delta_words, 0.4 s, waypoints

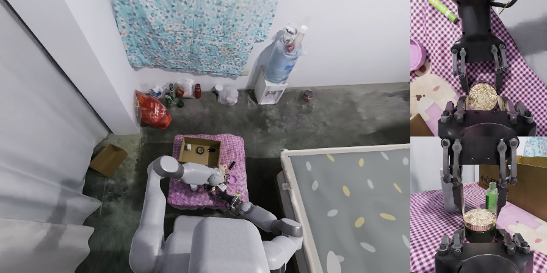R 74 1438 312, -78 34 52, 56 0 83, 55. L 77 1400 310, 0 100 0, -63 0 -77, 52. Camera 1446, 2 89 46, 100 -2 0

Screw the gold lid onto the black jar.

R right 1 close 4 L right 1 down 1 cw 14 close 41
